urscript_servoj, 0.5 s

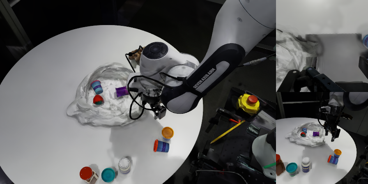R joints -8 15 17 -141 -10 155 -50, 470 88 102, -1 0 -100, -93 38 1, 77. Camera 304 468 866, 28 -47 -84, -86 -51 0
servoj([-0.1412, 0.2658, 0.2980, -2.4551, -0.1813, 2.7079, -0.8783])
rq_move(33)

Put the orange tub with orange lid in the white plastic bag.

servoj([-0.1508, 0.1430, 0.3734, -2.6646, -0.1677, 2.8114, -0.9824])
rq_move(32)
